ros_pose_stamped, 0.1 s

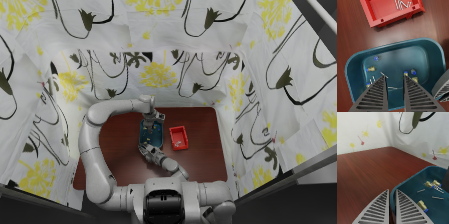R 402 145 62, 63 62 -46, 73 -68 9, 12. L 505 71 98, 0 0 -100, -97 23 0, 36. Camera -135 -3 1289, 55 -4 -83, -5 -100 1
right_pose: {position: {x: 0.4024, y: 0.1451, z: 0.0622}, orientation: {x: -0.774, y: -0.363, z: -0.490, w: 0.173}}
right_gripper: {position: 0.0123}
left_pose: {position: {x: 0.5054, y: 0.0711, z: 0.0978}, orientation: {x: 0.621, y: -0.784, z: 0.000, w: 0.001}}
left_gripper: {position: 0.0359}

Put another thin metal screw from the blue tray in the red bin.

right_gripper: {position: 0.0084}
left_pose: {position: {x: 0.5131, y: 0.0999, z: 0.0873}, orientation: {x: 0.608, y: -0.794, z: 0.000, w: 0.000}}
left_gripper: {position: 0.0380}
